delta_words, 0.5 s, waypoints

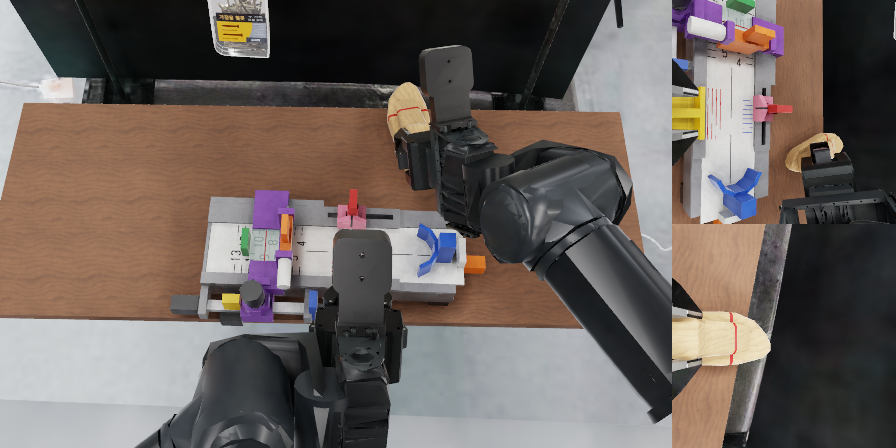R 105 781 483, -13 71 69, 98 0 19, 30. L 22 727 255, 2 70 71, 100 0 -3, 25. Camera 936, 0 91 42, 100 0 0

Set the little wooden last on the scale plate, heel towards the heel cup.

R right 1 up 5 away 1 tipaway 0 close 30 L down 6 near 5 tipnear 1 tipleft 1 open 1
